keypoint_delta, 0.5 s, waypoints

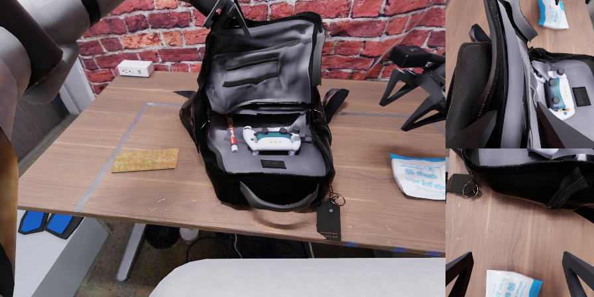R 362 277 376, -41 91 0, 1 1 100, 84. L 52 175 544, 79 61 -4, -6 0 -100, 34. Base. Camera 484, 0 71 70, 100 0 0

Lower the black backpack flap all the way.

R500500500500500495500500504 L509499462496510520495501511 B500500500
